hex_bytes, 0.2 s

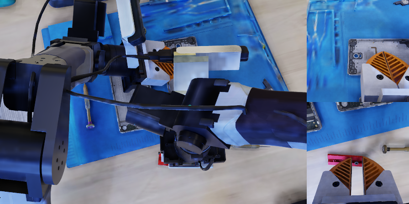R 64 751 154, 0 100 -1, 100 0 3, 18. L 42 754 344, 87 48 14, 16 1 -99, 0. Camera 771, 0 94 33, 100 0 0

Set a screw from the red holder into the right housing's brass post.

8018067FC800800800D218008008007F77F27F1FFF
